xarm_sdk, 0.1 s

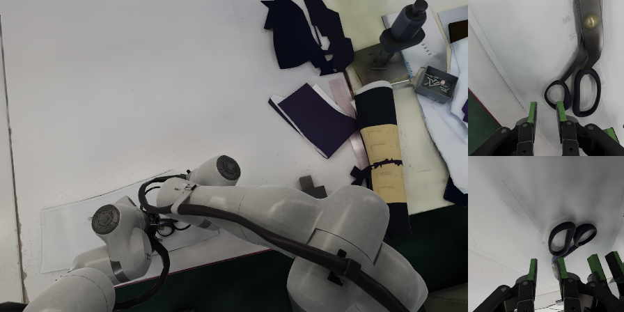R 395 117 70, 1 53 -85, -96 24 13, 30. L 313 178 58, -5 -15 -99, 95 -32 0, 29. Camera 161 -23 1267, 27 -6 -96, -23 -97 0
right.set_servo_cartesian([394.8, 117.3, 69.9, 171.2, 31.0, -108.3])
right.set_gripper_position(277)
left.set_servo_cartesian([313.1, 177.5, 57.5, 180.0, 9.2, 71.5])
left.set_gripper_position(276)

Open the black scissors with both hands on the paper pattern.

right.set_servo_cartesian([391.7, 117.3, 54.4, 171.0, 30.0, -108.6])
right.set_gripper_position(281)
left.set_servo_cartesian([313.1, 177.6, 57.4, 180.0, 9.2, 71.6])
left.set_gripper_position(272)
